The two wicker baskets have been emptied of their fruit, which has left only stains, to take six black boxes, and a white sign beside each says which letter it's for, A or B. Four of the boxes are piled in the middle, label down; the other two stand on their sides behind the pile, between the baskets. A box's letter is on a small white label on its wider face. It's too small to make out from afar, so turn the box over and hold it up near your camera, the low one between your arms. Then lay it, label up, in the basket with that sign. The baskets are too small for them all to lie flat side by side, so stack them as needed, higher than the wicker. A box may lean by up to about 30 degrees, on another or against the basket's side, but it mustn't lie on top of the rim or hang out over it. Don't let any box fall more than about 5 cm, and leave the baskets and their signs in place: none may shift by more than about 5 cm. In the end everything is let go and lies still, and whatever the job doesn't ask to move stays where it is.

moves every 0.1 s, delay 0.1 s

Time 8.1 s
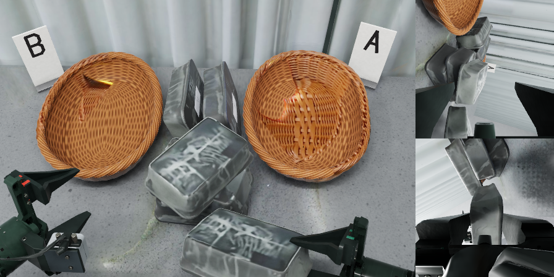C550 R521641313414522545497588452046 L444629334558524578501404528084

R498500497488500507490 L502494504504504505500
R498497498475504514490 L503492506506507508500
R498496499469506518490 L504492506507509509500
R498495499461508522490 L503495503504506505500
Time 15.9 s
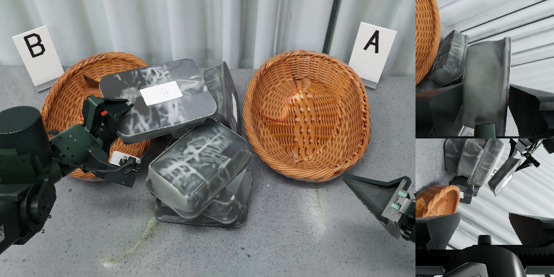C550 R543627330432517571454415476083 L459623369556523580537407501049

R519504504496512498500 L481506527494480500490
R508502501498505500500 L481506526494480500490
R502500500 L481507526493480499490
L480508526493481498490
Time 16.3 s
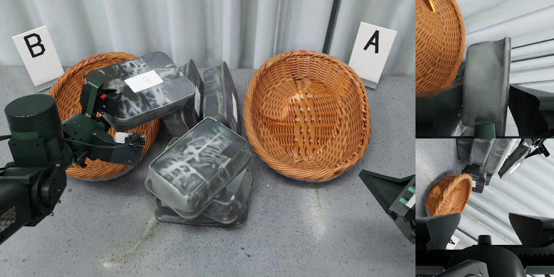C550 R549629332442522578449415485083 L451628379533533588536409520049

R502499500 L480509525494481498490
R502499500 L481510525494480498490
L481509525494480497490
L481509524494480497490
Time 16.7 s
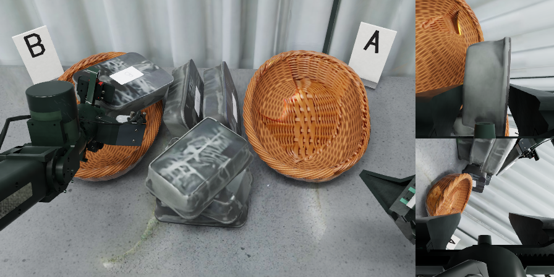C550 R549629332442522579449415486083 L443634389510543590529412538049

L480510524494480496490
L481511524494480496490
L481512523495481495490
L482513521495481495490
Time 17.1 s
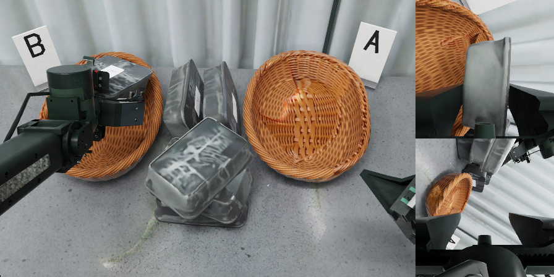C550 R549628332442521579449415486083 L436640397488552585515416553049

L485516518497485496490
L488518514498488496490
L493518510499492497490
L496516508501495497490
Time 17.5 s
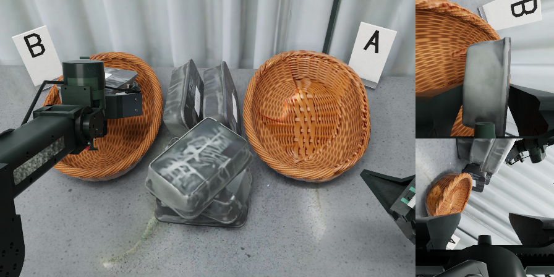C550 R549628332442521579449415486083 L430648402476558578502420560049

L498513506503497498490
L499511505503499499490
L500507503502500499514
L500505502500500499507
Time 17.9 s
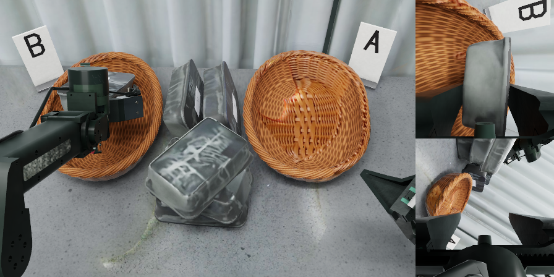C550 R549628332442521579449415486083 L429652404473556578499419558050

L500508503493500497525
L499509506489500495519
L498511506486500494516
L498516504485501494506
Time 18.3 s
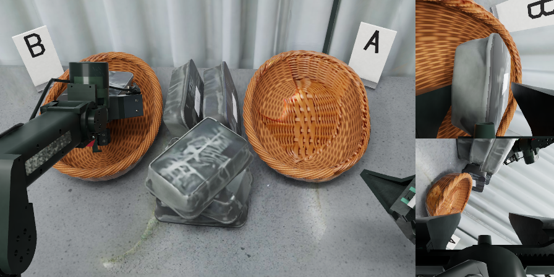C550 R549628332442521579449415486083 L429655405474564572497425566076

L499521502484501494500
L500524501484501494500
L503515495490500495500
L504505490496500497500
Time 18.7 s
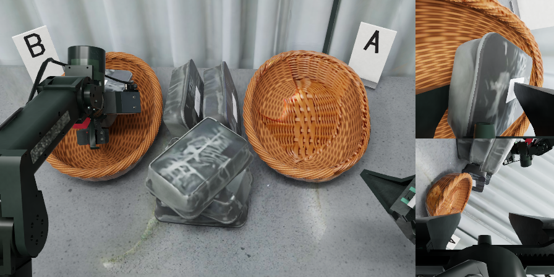C550 R549628332442521579449415486083 L427662406478579557492440580080

L506495487
L508489485
L509480485502501498500
L509476484503502499500
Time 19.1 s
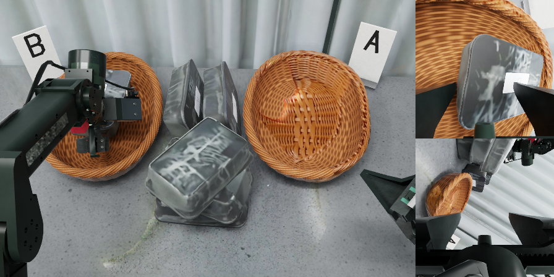C550 R549628332442521579449415486083 L429660400479580556492442581080

L509476480505505499495
L510476478507507499495
L512479477510512499500
L515482475513515499500
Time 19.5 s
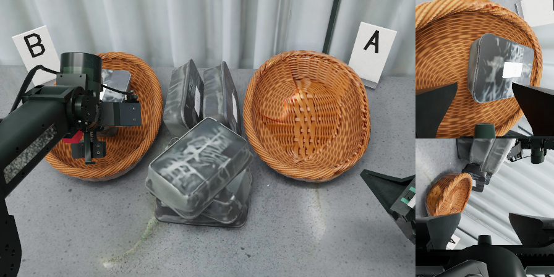C550 R549628332442521579449415486083 L432652390482577561497438578076

L517484474514518498500
L518484475515519497500
L519483474516519496500
L519484473516518496500
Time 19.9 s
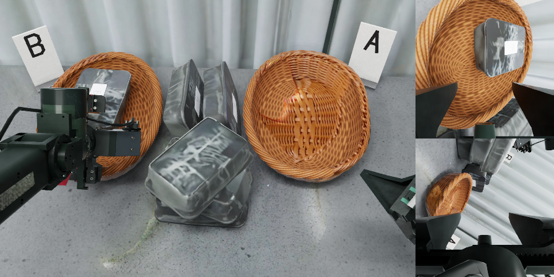C550 R549628332442521579449415486083 L437648378498568573510427568076

L514487486511512497500
L515488486511512496500
L517490477512514495500
L515490481510512496500
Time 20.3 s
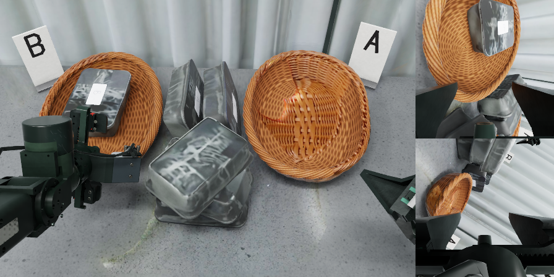C550 R549628332442521579449415486083 L443645368513558581517419555076

L517488482511512496500
L520489476512513494500
L517491480509511495500
L518489481510512494500
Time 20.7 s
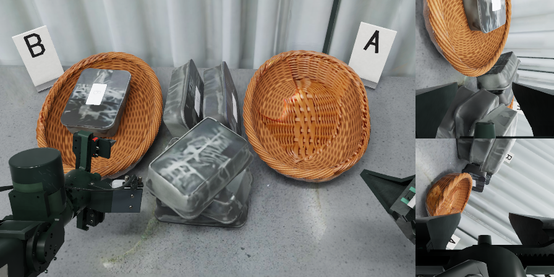C550 R549628332442521579449415486083 L449644359528548583520412544076

L521490475511514493500
L518491478509512494500
L518489478509512494500
L520490475510513493500
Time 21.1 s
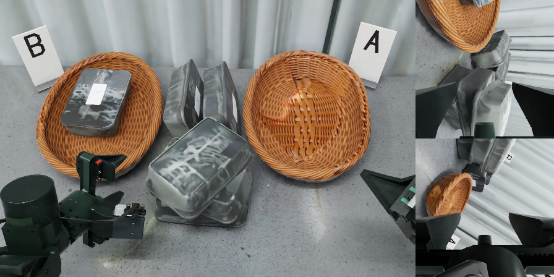C550 R549628332442521579449415486083 L455642350542537583519407532076

L519492478509512494500
L518491482508510494500
L517492484507509494500
L517494486506509494500
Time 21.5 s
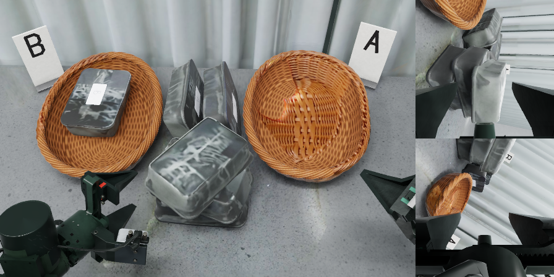C550 R549628332442521579449415486083 L461641342555527579516404522076

L513494489505507495500
L512496494504505496500
L511497497503504497500
L510498499502504497500
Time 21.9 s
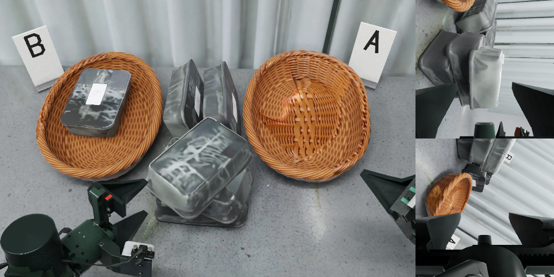C550 R549628332442521579449415486083 L466641339561521576513402516076

L509498499502503497500
L509498498502503497500
L509498498502503497500
L507498499502503498500
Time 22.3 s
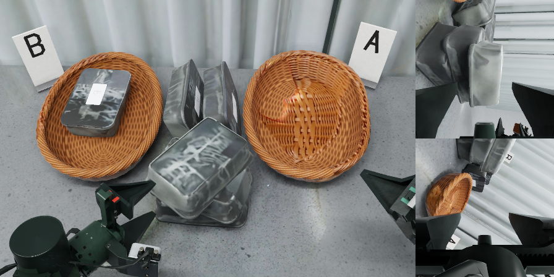C550 R549628332442521579449415486083 L469642339564519575511402515076

L504498499
L503497499
L502497499
L502497499
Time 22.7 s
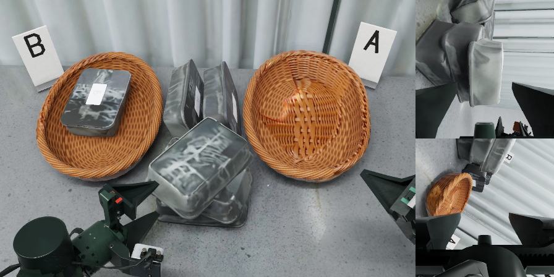C550 R549628332442521579449415486083 L470642339565518574511402514076

L502497499
L502497499
L501497499
L501498499
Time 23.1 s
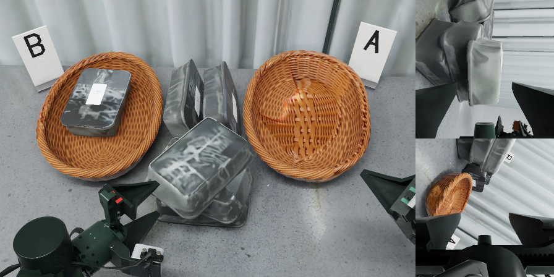C550 R549628332442521579449415486083 L470642339566517574510401513076

hold
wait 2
L507500507
L514501515
L515501519
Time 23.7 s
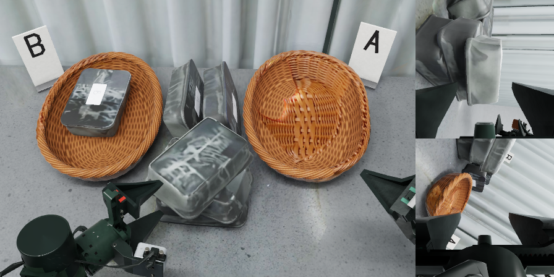C550 R549628332442521579449415486083 L472642340567517572510401513076

L513501519
L509501514
L506501510
L502500506501498500460
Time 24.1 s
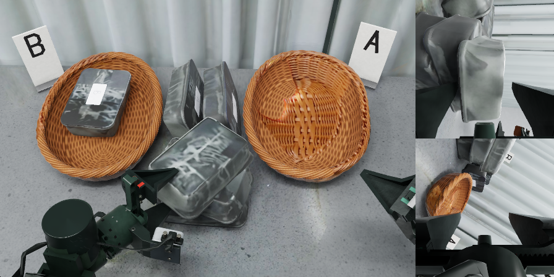C550 R549628332442521579449415486083 L477643346567517573510401513076

L500499503501498500460
L499499502500499500460
L499502501499499500460
L499501501499499500460
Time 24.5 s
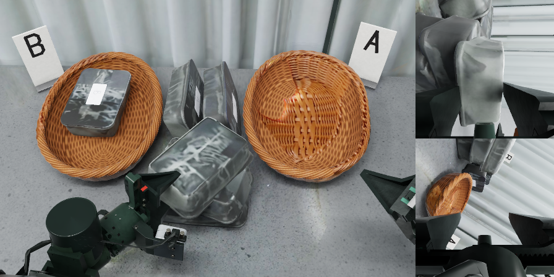C550 R549628332442521579449415486083 L478642346566516573510401513049

L499501501500499500460
L498493500
L498484499
L495472493498503498490
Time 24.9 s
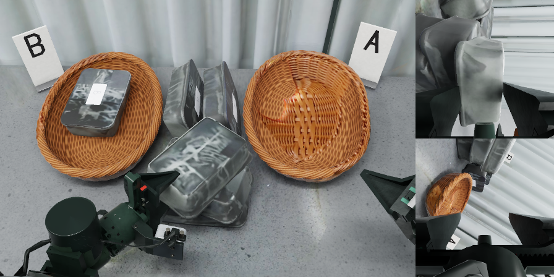C550 R549628332442521579449415486083 L478641346565517574510401514049

L492465488498505495490
L490466479495509492490
L489469472493512489490
L490478467491515487490
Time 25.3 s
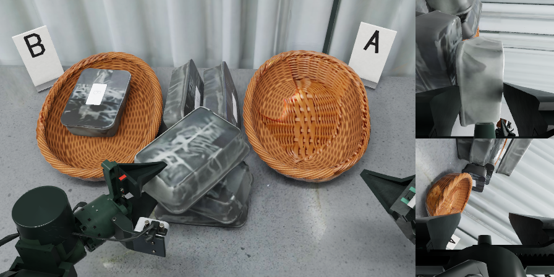C550 R549628332442521579449415486083 L474629341571514569504402517049

L491487465491516487490
L495502464490517488490
L498509468490515489490
L500507475493511492490
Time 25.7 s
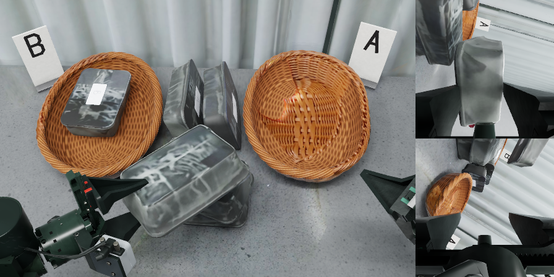C550 R549628332442521579449415486083 L470626329584509553491405530049

L500506482496509494490
L500507486498507496490
L500507488498506497490
L501505489499505497490
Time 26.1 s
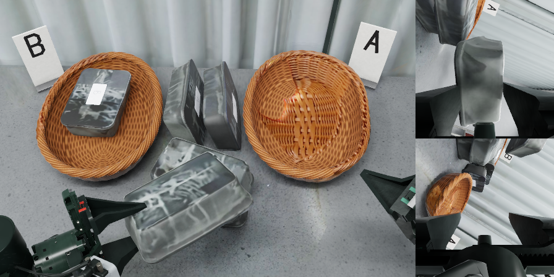C550 R549628332442521579449415486083 L470630322590506544488408538049

L500504491499504498490
L500503493500503498490
L500504493499503498490
L500504493499503498490
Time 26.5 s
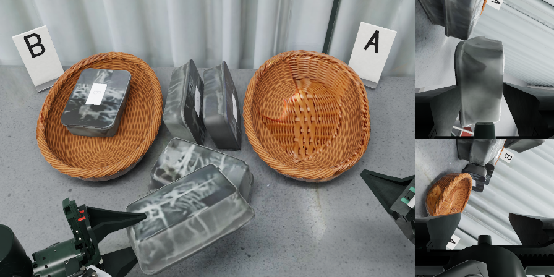C550 R549628332442521579449415486083 L470632320592504540486410541049

L500503493499503498490
L500502495480502491490
L500500497460501484490
L500499499448500479490
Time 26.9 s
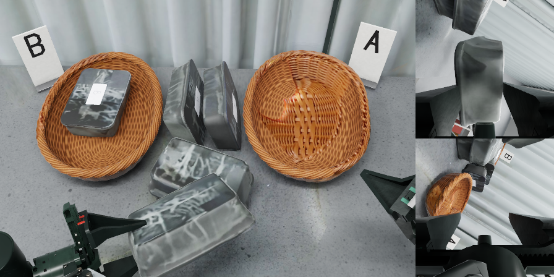C550 R549628332442521579449415486083 L470634318593503537478424561049

L500500500444500478490
L499499500444500478490
L499499500444500478490
L500498500444500477490
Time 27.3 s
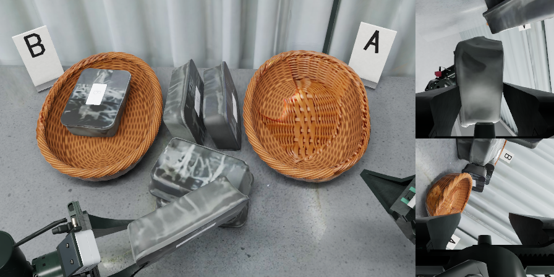C550 R549628332442521579449415486083 L470635318593502536465481592049

L500498500444500477490
L500498500445500478490
L500498500445500478490
L500498500466500486490
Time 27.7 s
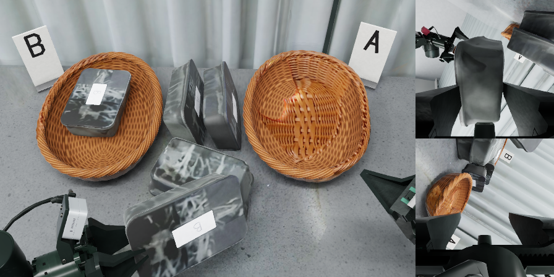C550 R549628332442521579449415486083 L470637317593500536470556578049

L500497500487500494490
L499497500
L499497500
L500497500
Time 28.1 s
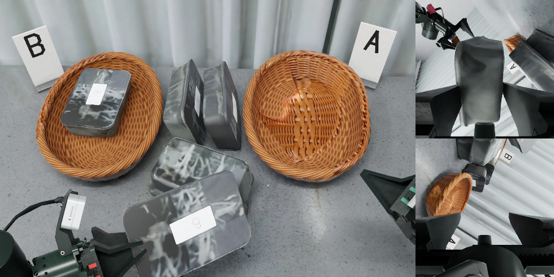C550 R549628332442521579449415486083 L470637317593499536476574563049

L500497500
L500498500
hold
hold
